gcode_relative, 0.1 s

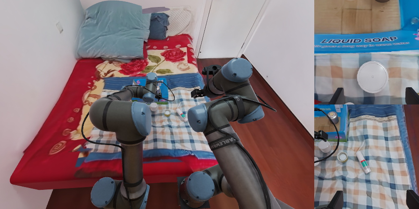R 372 -291 479, 49 -1 -87, -1 -100 1, 88. L 658 -18 149, 22 0 -98, -2 -100 0, 85. Camera -95 -42 987, 65 -1 -76, -5 -100 -3

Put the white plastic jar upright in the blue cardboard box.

T1 G91 G1 X2.2 Y1.7 Z-2.2
T2 G91 G1 X0.3 Y-0.3 Z-3.2 A0.0 B0.1 C0.0 S85.7
